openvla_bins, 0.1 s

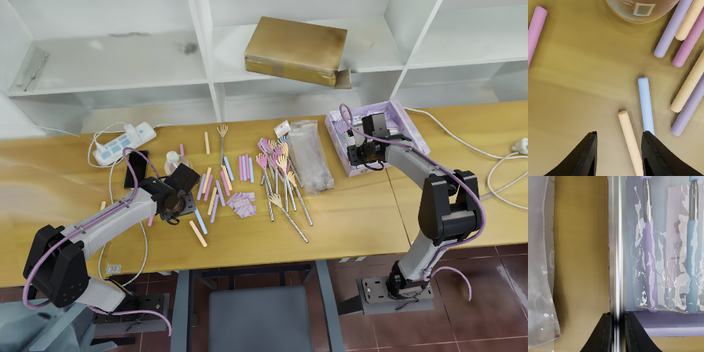R 316 -70 1012, -8 4 100, 97 -22 9, 8. L -266 102 928, -11 21 97, 94 -28 16, 28. Camera 974, -2 -47 -88

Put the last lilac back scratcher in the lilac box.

144 117 136 128 129 128 0 131 131 136 129 128 127 80
